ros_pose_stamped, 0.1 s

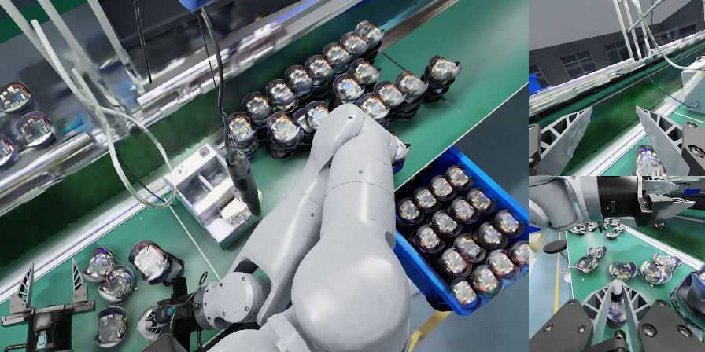R 189 72 105, 39 75 -53, 87 -49 -5, 13. L 375 148 180, 92 -40 -5, -39 -85 -34, 64. Camera 45 -114 841, 32 -24 -92, -61 -79 -1
right_pose: {position: {x: 0.1886, y: 0.0718, z: 0.1048}, orientation: {x: -0.760, y: -0.433, z: -0.407, w: 0.263}}
right_gripper: {position: 0.0130}
left_pose: {position: {x: 0.3746, y: 0.1481, z: 0.1796}, orientation: {x: 0.672, y: -0.269, z: 0.690, w: 0.021}}
left_gripper: {position: 0.0640}

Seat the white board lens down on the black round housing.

right_pose: {position: {x: 0.1971, y: 0.0421, z: 0.1401}, orientation: {x: -0.745, y: -0.371, z: -0.439, w: 0.339}}
right_gripper: {position: 0.0000}
left_pose: {position: {x: 0.3438, y: 0.1338, z: 0.1827}, orientation: {x: 0.583, y: -0.337, z: 0.739, w: 0.016}}
